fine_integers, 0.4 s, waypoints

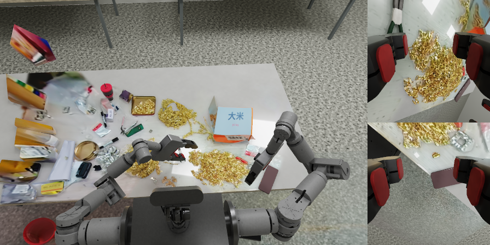R 300 -444 149, -1 -2 -100, 65 -76 1, 106. L 509 -73 56, 25 -58 -77, 31 -71 63, 105. Camera -147 -10 1380, 56 -3 -83, -6 -100 0
29989,-44382,14943,29312,10846,-264,10600,50949,-7260,5611,24136,5029,1809,10452

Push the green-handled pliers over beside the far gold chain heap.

29989,-44382,14943,29322,10862,-252,10600,51429,-7682,6605,24155,5128,1841,10600
